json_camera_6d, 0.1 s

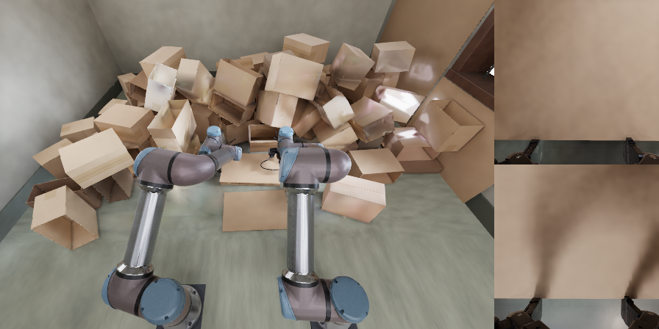R 220 26 1322, 3 66 75, 5 -75 66, 87. L -176 19 1344, 2 66 75, -5 75 -66, 88. Camera 1046, -3 -66 -75
{"right": {"position": [0.220, 0.026, 1.322], "rotation": [-0.998, -0.016, 0.061, 0.053, -0.747, 0.663], "gripper": 0.087}, "left": {"position": [-0.176, 0.019, 1.344], "rotation": [0.998, 0.026, -0.049, -0.052, 0.748, -0.661], "gripper": 0.088}}

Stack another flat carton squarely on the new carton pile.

{"right": {"position": [0.218, 0.023, 1.340], "rotation": [-0.998, -0.021, 0.054, 0.052, -0.749, 0.661], "gripper": 0.087}, "left": {"position": [-0.171, 0.018, 1.360], "rotation": [0.998, 0.025, -0.060, -0.058, 0.748, -0.661], "gripper": 0.088}}
